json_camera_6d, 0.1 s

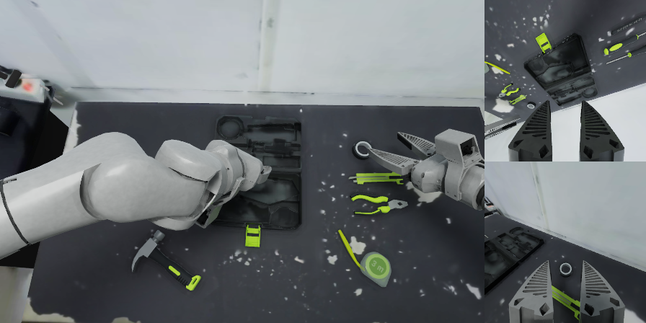R 350 -39 753, -34 -39 85, 89 -44 15, 77. L 15 0 672, 26 -8 96, -86 -47 19, 77. Camera 808, -1 -37 -93
{"right": {"position": [0.350, -0.039, 0.753], "rotation": [-0.312, -0.810, -0.496, 0.886, -0.436, 0.154], "gripper": 0.077}, "left": {"position": [0.015, 0.000, 0.672], "rotation": [-0.432, 0.881, 0.194, -0.864, -0.466, 0.192], "gripper": 0.077}}

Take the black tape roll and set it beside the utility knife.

{"done": true}
